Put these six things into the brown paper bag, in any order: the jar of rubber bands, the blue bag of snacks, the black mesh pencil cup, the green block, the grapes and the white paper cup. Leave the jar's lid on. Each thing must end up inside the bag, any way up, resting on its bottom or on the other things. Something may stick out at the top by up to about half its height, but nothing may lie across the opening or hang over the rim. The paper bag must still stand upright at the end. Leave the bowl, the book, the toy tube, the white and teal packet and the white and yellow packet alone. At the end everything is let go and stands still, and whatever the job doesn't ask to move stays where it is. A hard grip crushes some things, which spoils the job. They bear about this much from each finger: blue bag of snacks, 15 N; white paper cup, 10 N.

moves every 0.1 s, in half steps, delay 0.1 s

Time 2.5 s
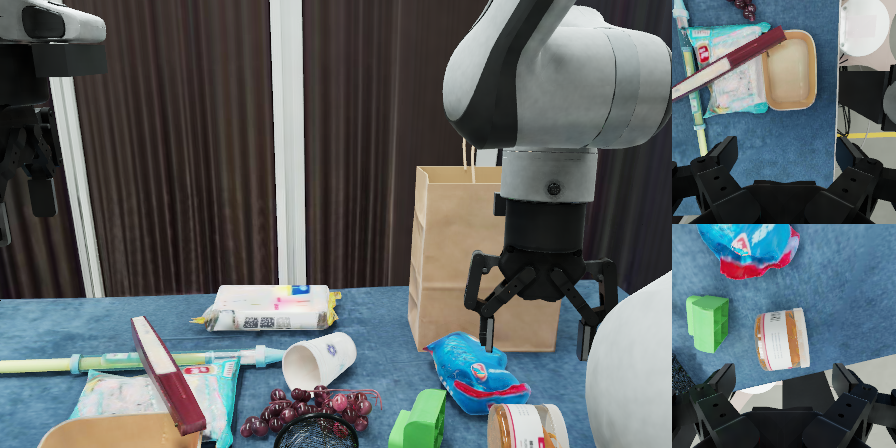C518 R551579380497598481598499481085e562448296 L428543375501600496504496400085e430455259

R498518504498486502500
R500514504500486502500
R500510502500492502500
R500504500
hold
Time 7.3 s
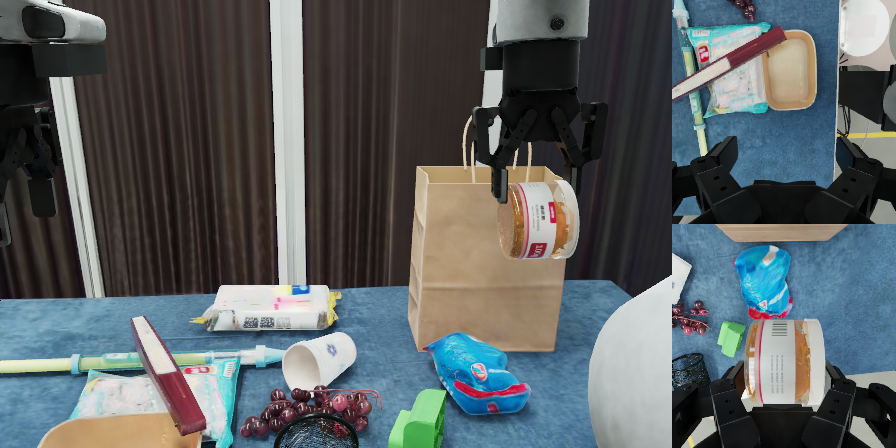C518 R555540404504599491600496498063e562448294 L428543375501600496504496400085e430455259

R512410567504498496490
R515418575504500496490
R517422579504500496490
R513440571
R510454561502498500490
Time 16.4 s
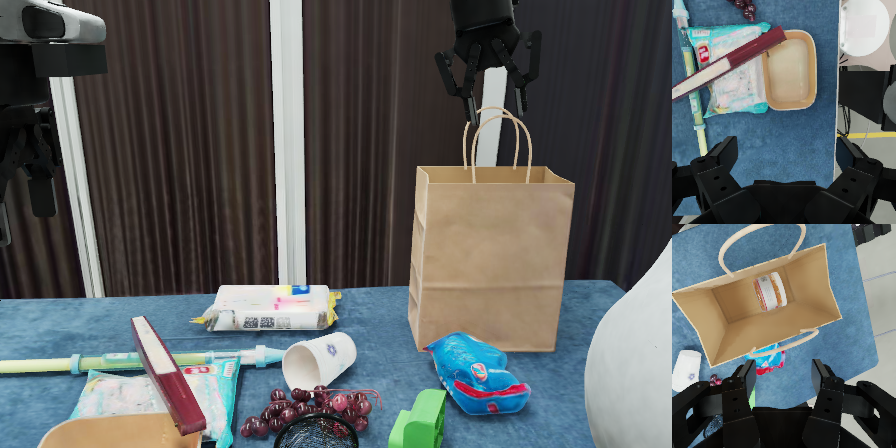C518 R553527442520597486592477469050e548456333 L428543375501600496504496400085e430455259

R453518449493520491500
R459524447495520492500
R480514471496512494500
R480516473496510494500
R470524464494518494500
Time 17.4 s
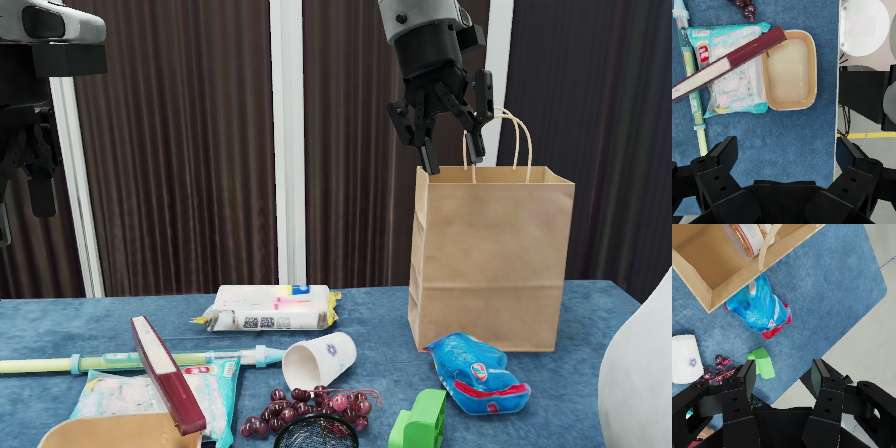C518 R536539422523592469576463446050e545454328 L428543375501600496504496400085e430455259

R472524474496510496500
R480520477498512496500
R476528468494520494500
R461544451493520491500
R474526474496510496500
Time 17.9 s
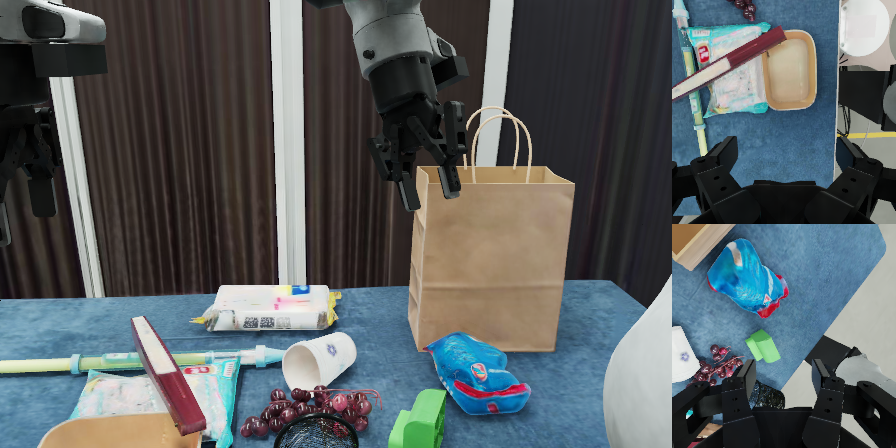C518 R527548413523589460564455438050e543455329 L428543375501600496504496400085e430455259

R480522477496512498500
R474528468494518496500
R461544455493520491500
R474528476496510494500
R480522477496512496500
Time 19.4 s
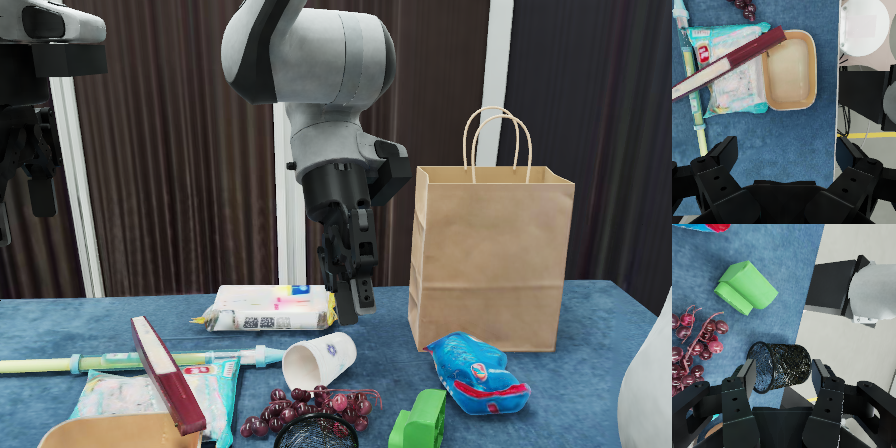C518 R505572388515579440527439426050e536458333 L428543375501600496504496400085e430455259

R474530474496512496500
R483516483498510498500
R485512483498510496500
R483520479496508496500
R483520483498506496500
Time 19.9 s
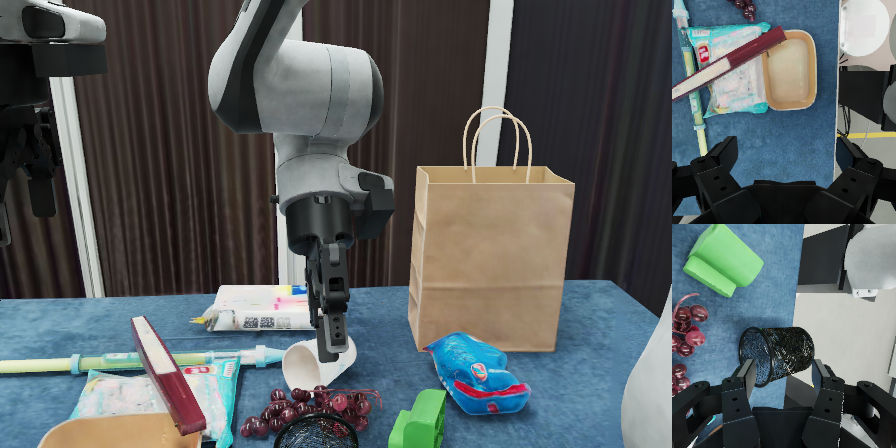C518 R499579381511576436516435426050e534460335 L428543375501600496504496400085e430455259

R489512489498506498500
R491506491498506498500
R491506489
R491508489498504498500
R493510491
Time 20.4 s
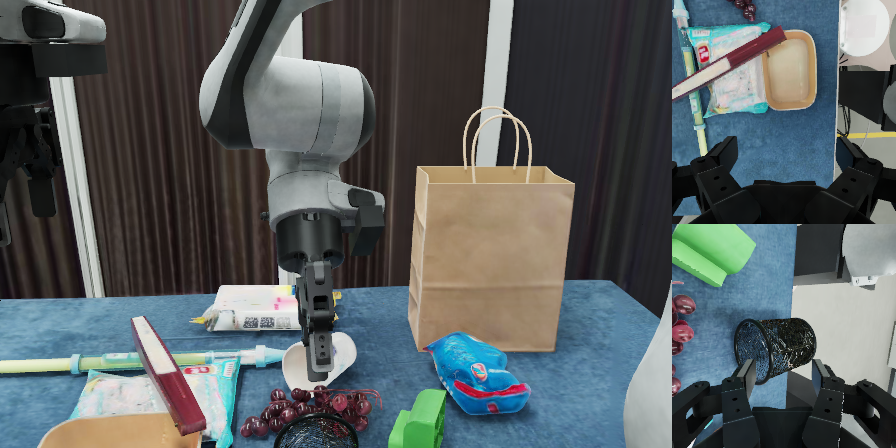C518 R496582378509575434511433426050e532461336 L428543375501600496504496400085e430455259

R494508494500504500500
R496504496
R498500496
hold
hold
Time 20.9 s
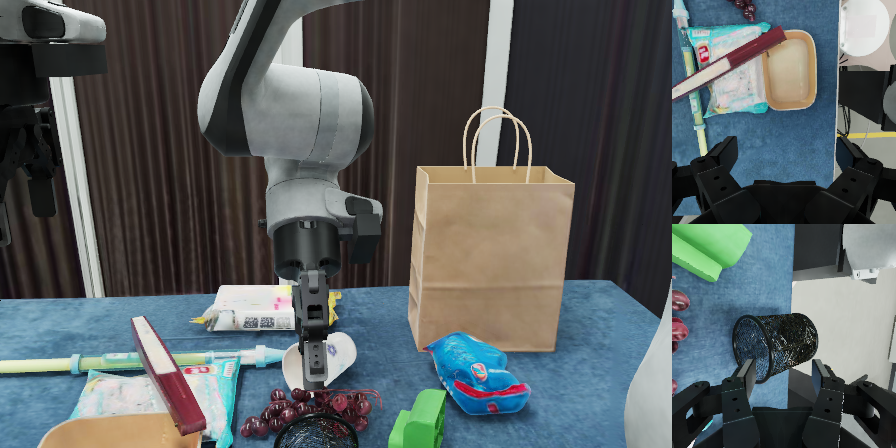C518 R495584377508574434509433426050e532461336 L428543375501600496504496400085e430455259

hold
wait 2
R501516488
R501528478
R500532474
R497524482
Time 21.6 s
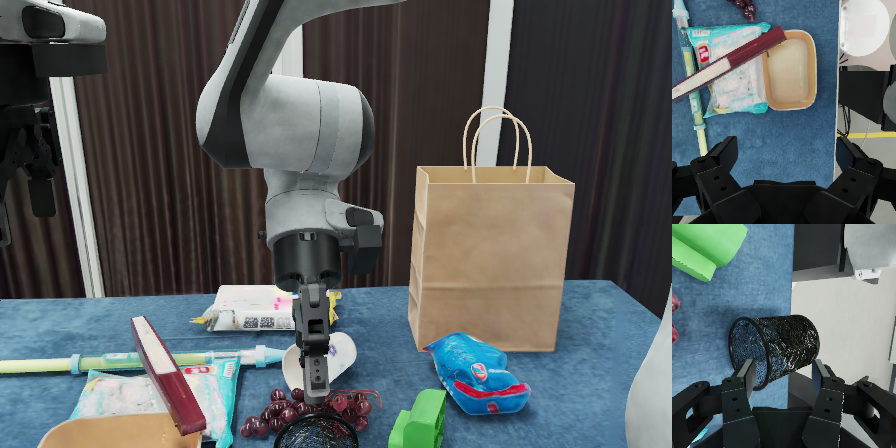C518 R495587374508574434509433426050e532461336 L428543375501600496504496400085e430455259

R498510494
R500510494
R501512492
R501514490
R499512492
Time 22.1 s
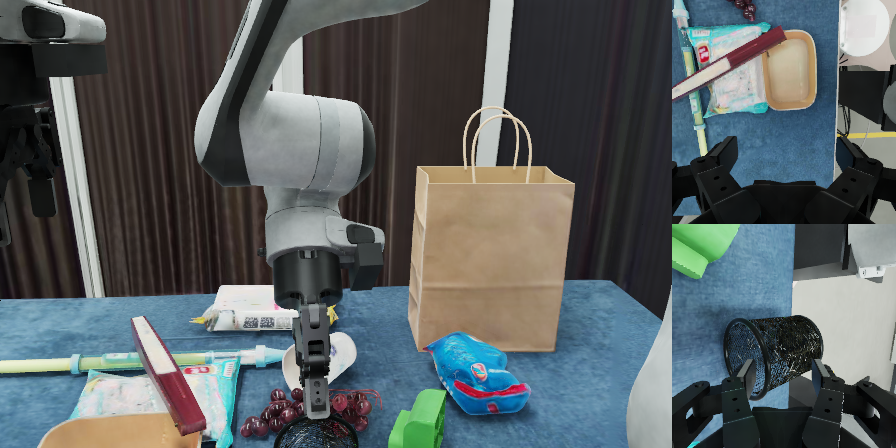C518 R495590371508574434509433426050e531461336 L428543375501600496504496400085e430455259

R499510492
R499512490
R498510494
R498506498
hold
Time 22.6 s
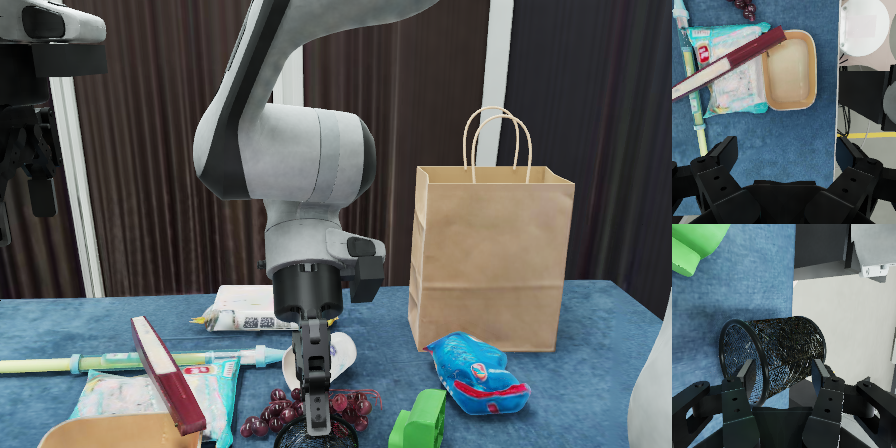C518 R495593369508575434509433426050e531461336 L428543375501600496504496400085e430455259

hold
hold
R500498502498502500460
R500496504498502500460
R500494504500500500460
R500494504500500500463
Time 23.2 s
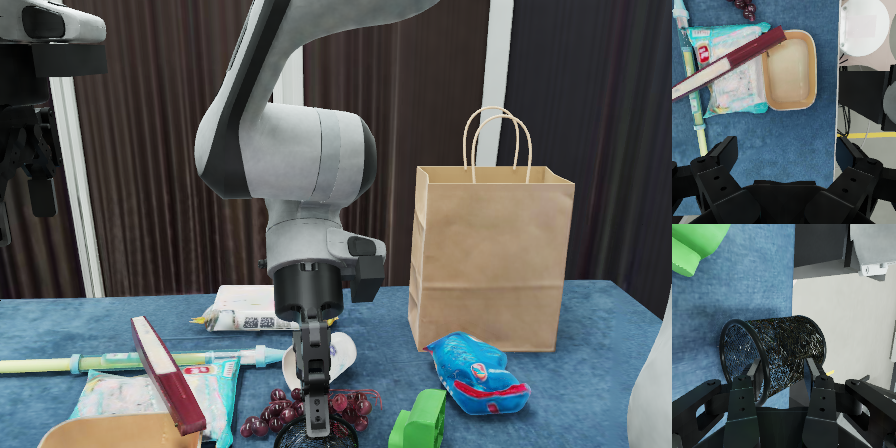C518 R495593370508574433508433426033e531461336 L428543375501600496504496400085e430455259

R500486504500500500472
R499484512502500500478
R499484516502500500480
R501484514502500498482
R505458516506492502485
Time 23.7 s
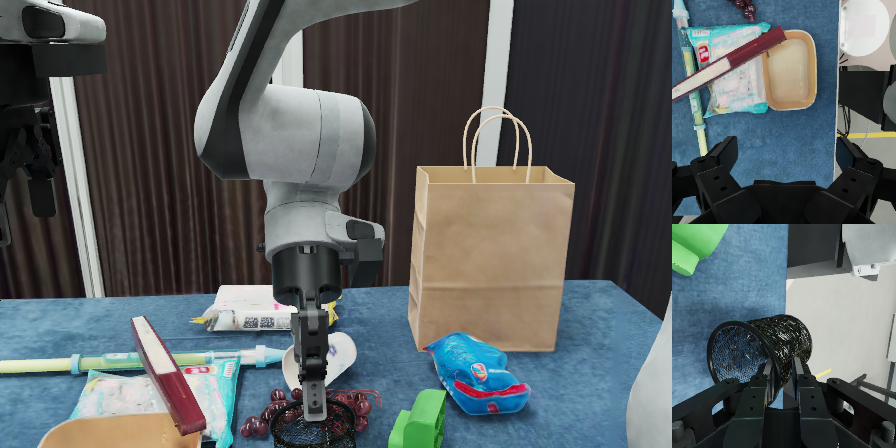C518 R494588371507574433509432427014e532460334 L428543375501600496504496400085e430455259

R511430519508486505487
R527416540511478509494
R545420553509470511495
R552430568511470513495
R550430563511470513495
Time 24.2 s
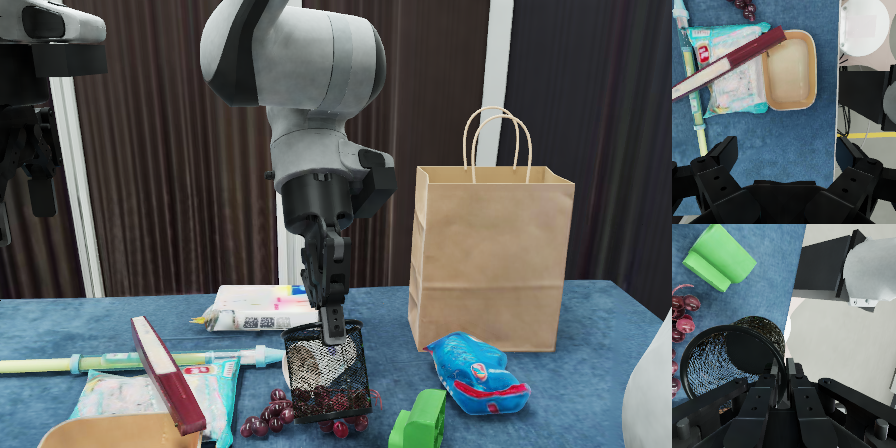C518 R501570381513580442528441425005e538455327 L428543375501600496504496400085e430455259

R548426561513468513495
R548424559511468511495
R548426561511470511495
R548426563511470511495
R550426561511468513495
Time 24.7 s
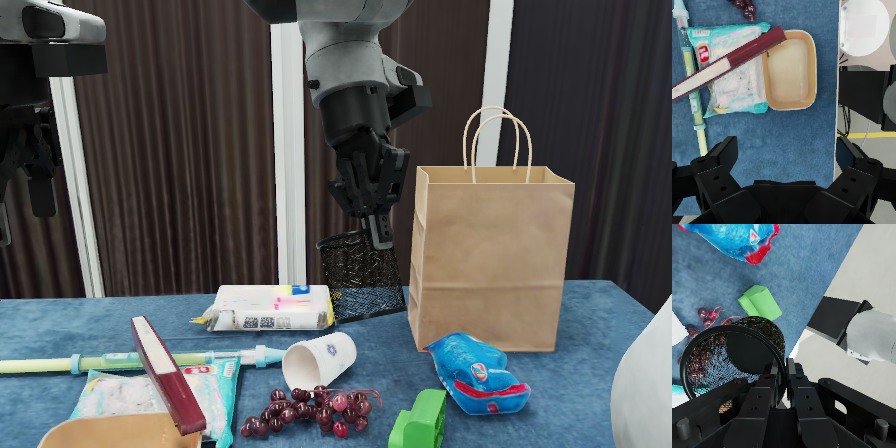C518 R513551398518588457557455431005e544452322 L428543375501600496504496400085e430455259

R548426561511468513495
R548428561511470511495
R548428561511470511495
R548428563511470513495
R552430566511470513495
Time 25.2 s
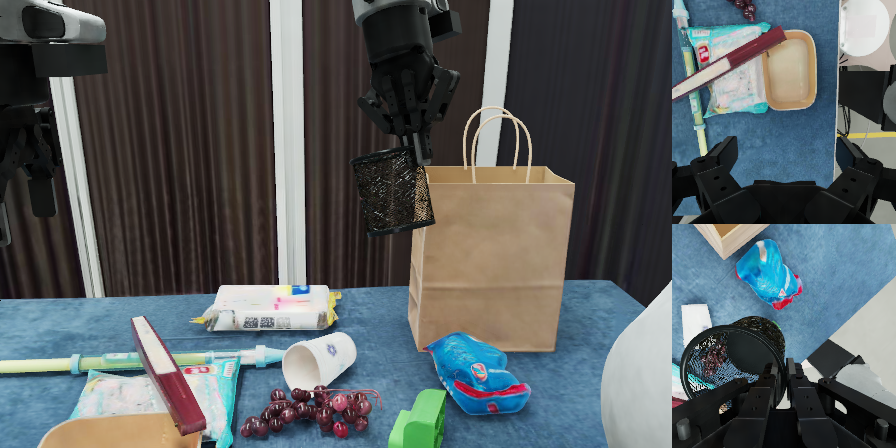C518 R525532415517595473580471447005e547451320 L428543375501600496504496400085e430455259

R552434568511468511495
R549438569511468511495
R551442576513470513495
R555444576511470515495
R548456565509474513495
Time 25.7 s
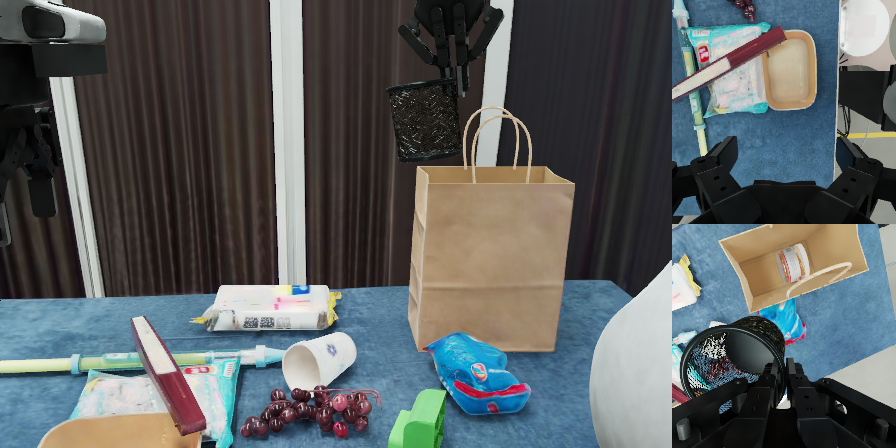C518 R539515434511599489595486471005e549452323 L428543375501600496504496400085e430455259

R536468557507478509495
R529476548508482507495
R520482531506490504495
R520486525504490504495
R516490525502488504495
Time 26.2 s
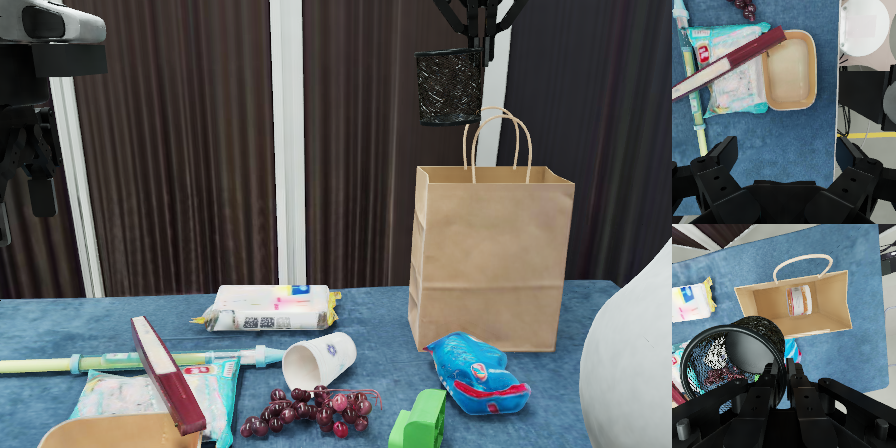C518 R548508447505600497599495487005e550454330 L428543375501600496504496400085e430455259

R520490529504492506495
R519492521502494504495
R509492513502494502495
R505492512502494502495
R507494511
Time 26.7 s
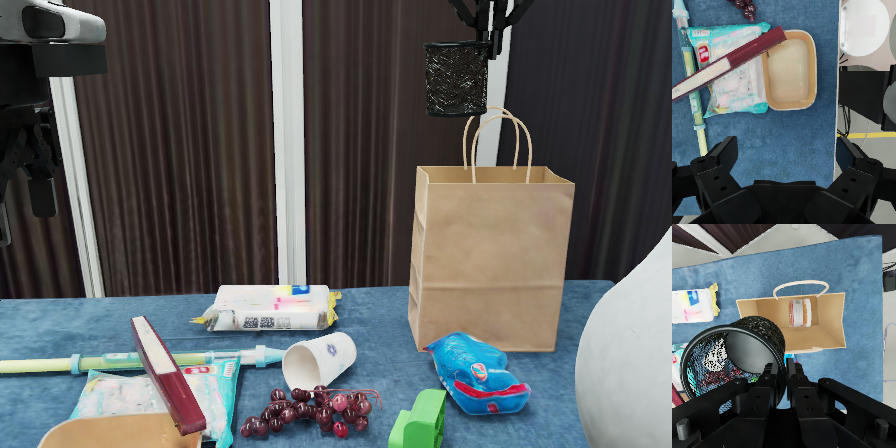C518 R551506452502600500600498494005e551456333 L428543375501600496504496400085e430455259

R511494511502496502495
R509494511
R507494511502496502495
R505496508
hold
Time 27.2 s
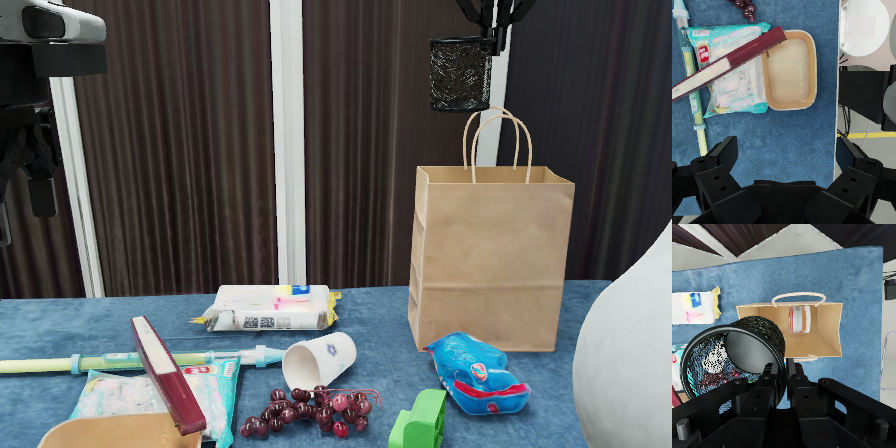C518 R553505455500600502600500498005e551457335 L428543375501600496504496400085e430455259

hold
hold
R504528502
R508560503
R510574505500498500495
R506568502
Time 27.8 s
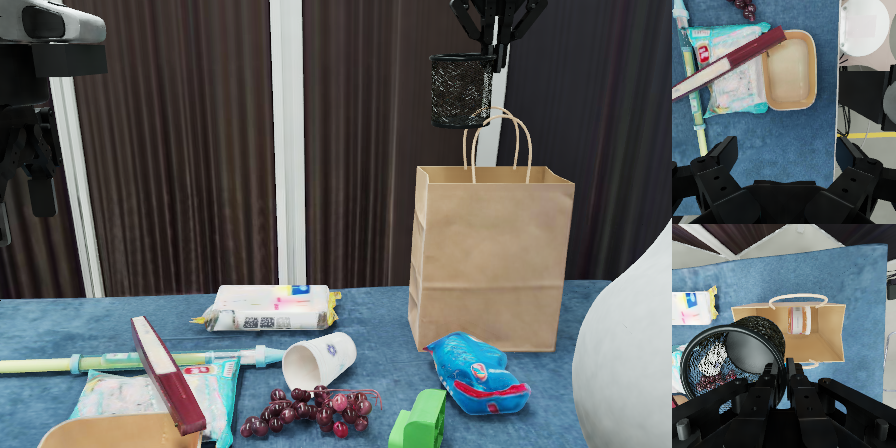C518 R554513456500600501600500498005e551457336 L428543375501600496504496400085e430455259

R502558498
R500562498
R502566500
R502566500
R502564500
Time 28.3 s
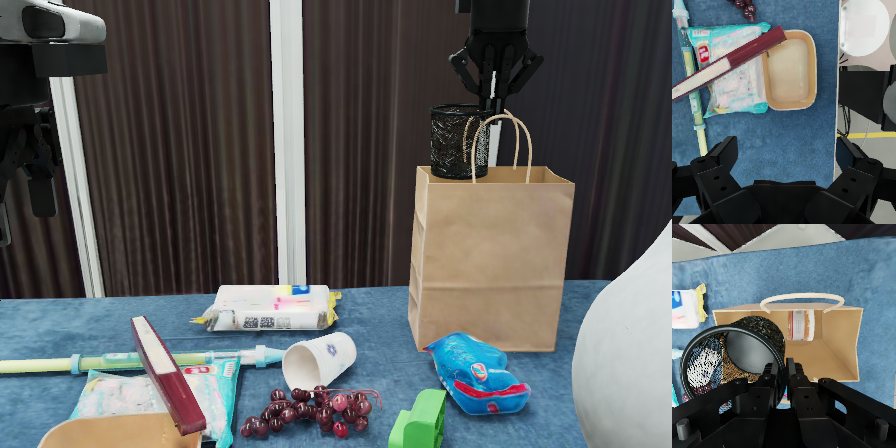C518 R555530456500600501600500499005e551457335 L428543375501600496504496400085e430455259

R500564500
R500564500
R500564500
R502566502
R500566502
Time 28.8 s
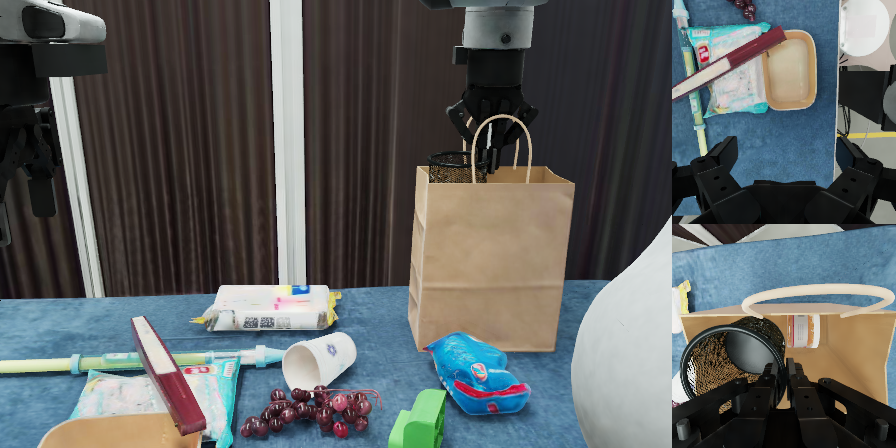C518 R555547456500600501600500499005e551458338 L428543375501600496504496400085e430455259

R500564500
R500564500
R500564502
R500564502
R500566502
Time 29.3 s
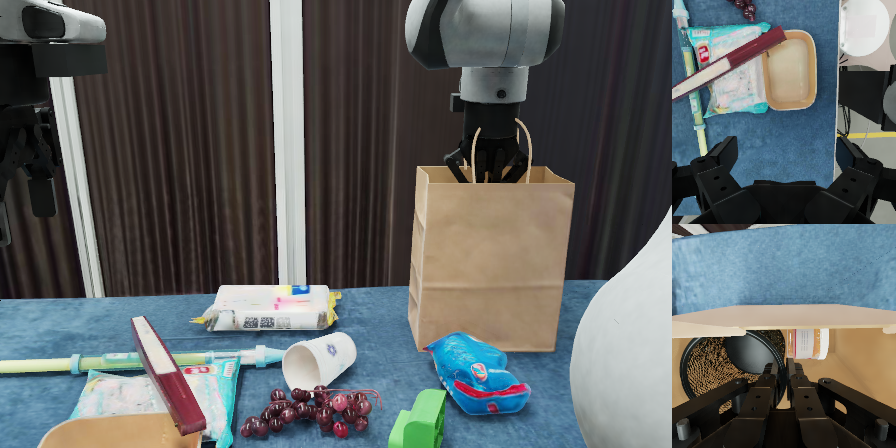C518 R555565456500600501600500499005e550461342 L428543375501600496504496400085e430455259

R500564500
R500558500
R500534500
R500526502
R500524500
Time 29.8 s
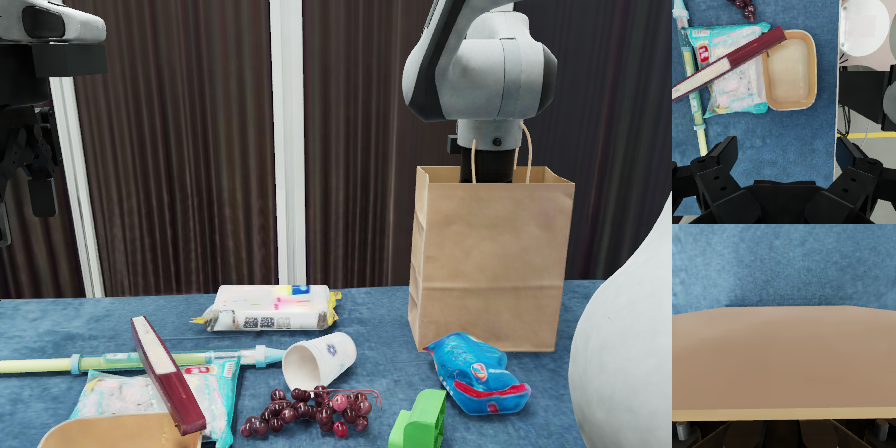C518 R555579456501600501600499499005e550465347 L428543375501600496504496400085e430455259

R500532500
R500528502
R500516502
R500514500
R500514500
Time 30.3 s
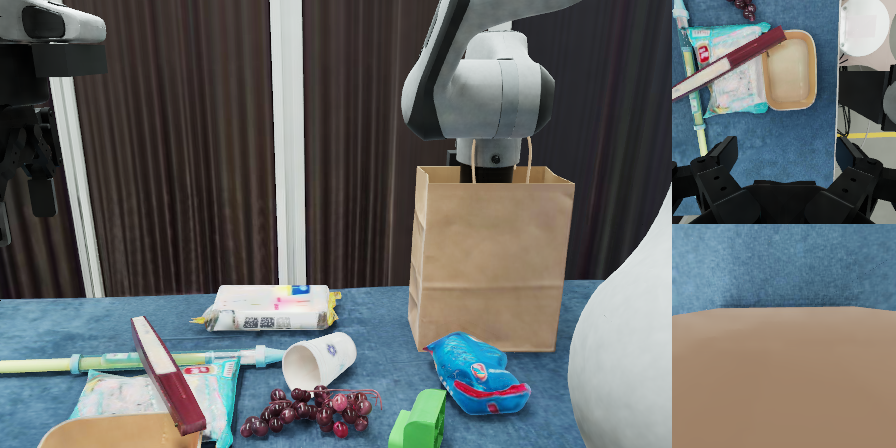C518 R555585456500600501600500499005e550467350 L428543375501600496504496400085e430455259

R500516500
R500514500
R500512500
R500506500500498502523
R500502500500498502523
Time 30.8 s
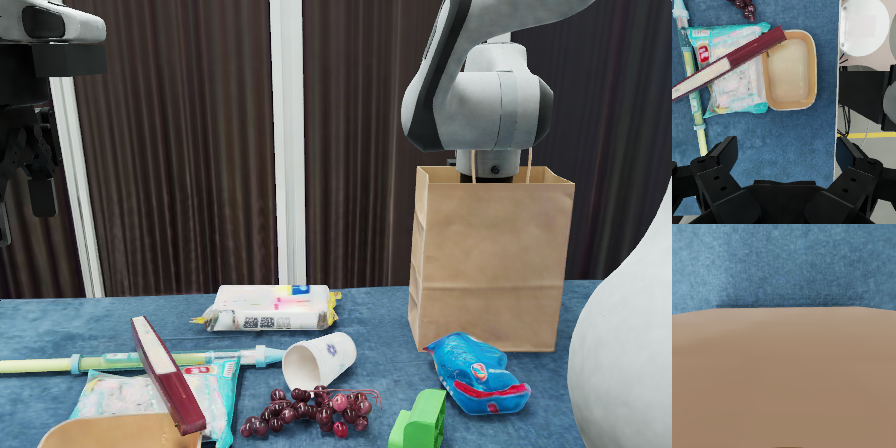C518 R555589456500600501600500499007e549468351 L428543375501600496504496400085e430455259

R500498502502500500520
R498500500500500500512
hold
hold
hold
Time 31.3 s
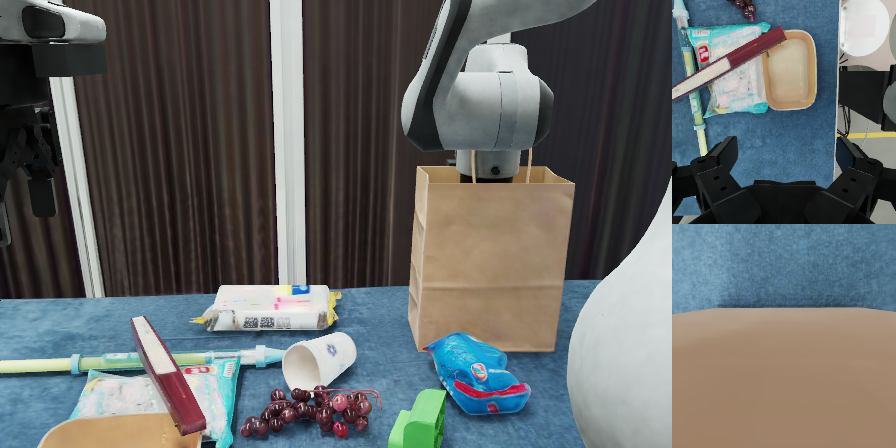C518 R555589456500600501600500499028e550467351 L428543375501600496504496400085e430455259

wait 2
R500452500
R500404500
R500374496
R502384496
R502402498
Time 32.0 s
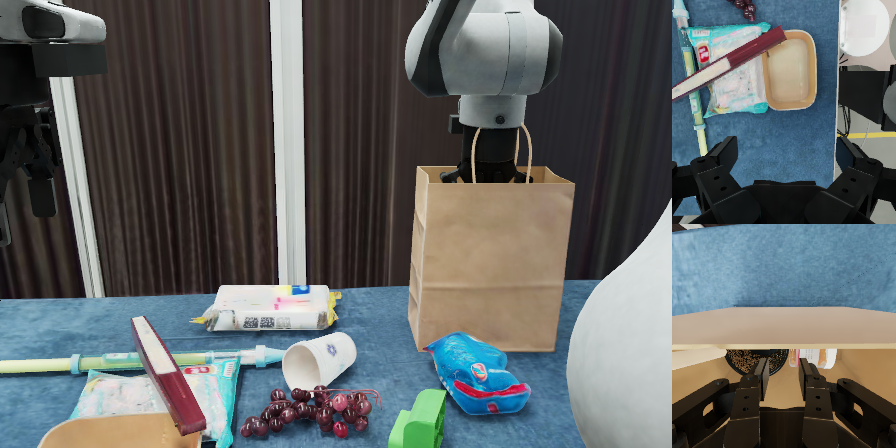C518 R555569456500600502600500499028e551462343 L428543375501600496504496400085e430455259

R500398500
R500388498500498500500
R500388498498494500500
R498394494498482500500
R497396490498472500500
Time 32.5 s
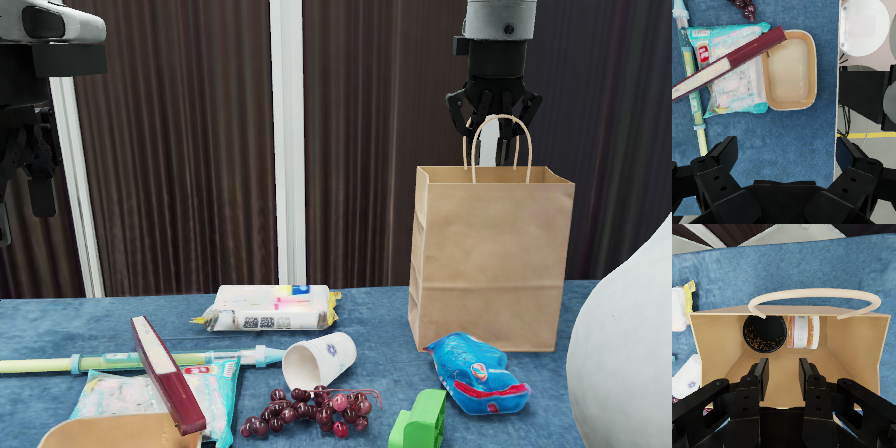C518 R555540456500600502600500504028e552457335 L428543375501600496504496400085e430455259

R486430465498474500540
R478466444498478500540
R470488436500478500540
R482492463500488500540
R485498461500488500536
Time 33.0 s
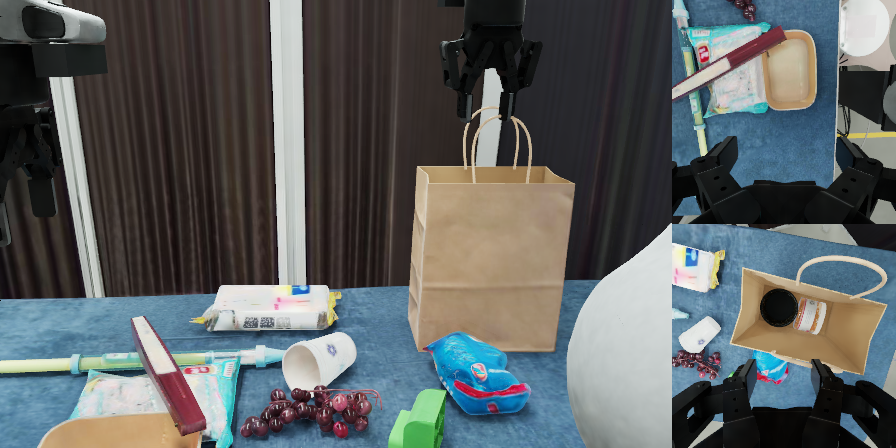C518 R550526445500600501597500525053e553452324 L428543375501600496504496400085e430455259

R479510451498482500528
R469512430500480500519
R481502453502488500511
R487514459502488500500
R483530457500482500500
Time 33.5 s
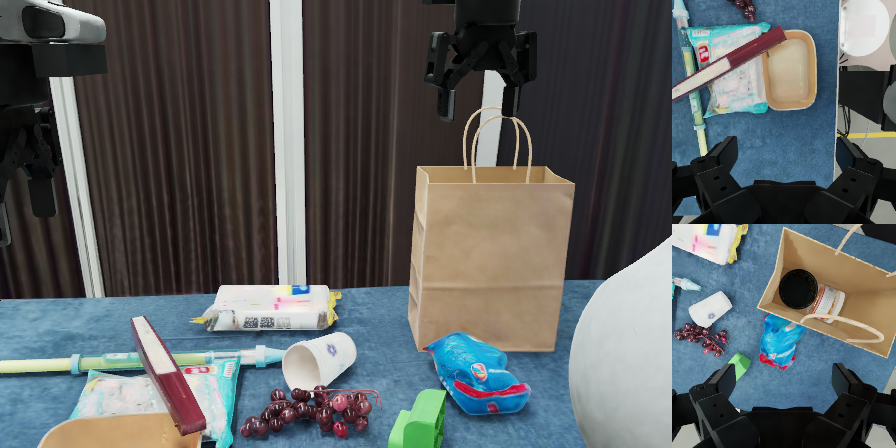C518 R545527433500600501593500537085e554449312 L428543375501600496504496400085e430455259

R472534438500480500500
R481518459500488500500
R486524467500488500500
R484540465500482500500
R475552448500478500500
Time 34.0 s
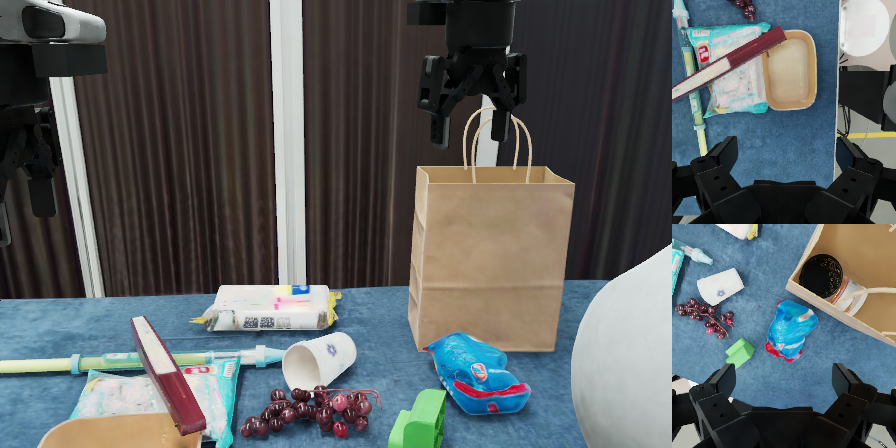C518 R540534422500600500586500551085e555448304 L428543375501600496504496400085e430455259

R484530463502486500500
R490530471502488502500
R488544471500484502500
R481562459500480500500
R486538473500486500500
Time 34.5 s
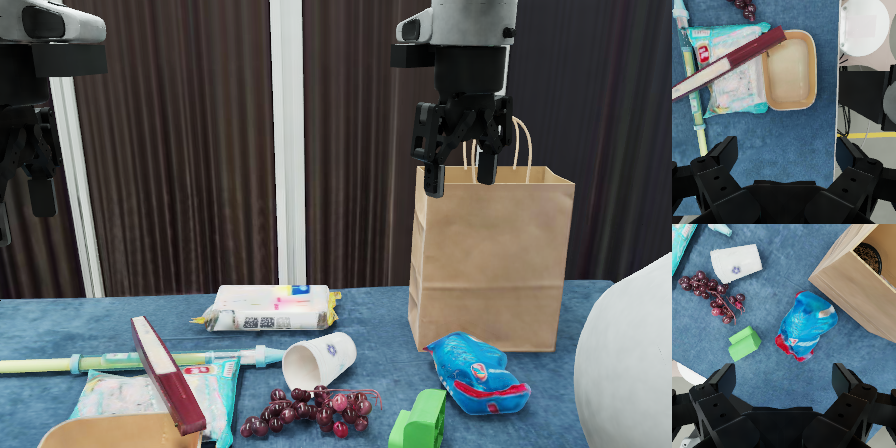C518 R536546412500600500577500564085e555448298 L428543375501600496504496400085e430455259

R490534475500488500500
R490544473500482502500
R482566465500480502500
R487544477502488502500
R489536481500488500500
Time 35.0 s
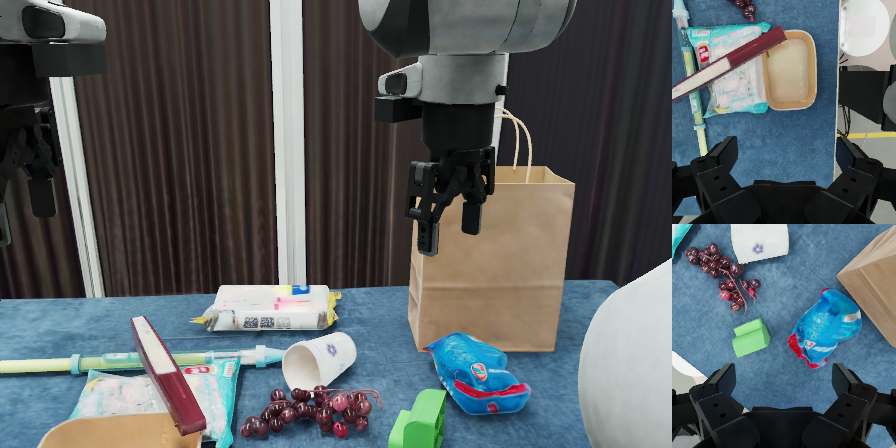C518 R532558404500600500567500574085e556448297 L428543375501600496504496400085e430455259

R490546475500482500500
R484568465500480500500
R491546481502488502500
R491538483500488502500
R487546479500482500500
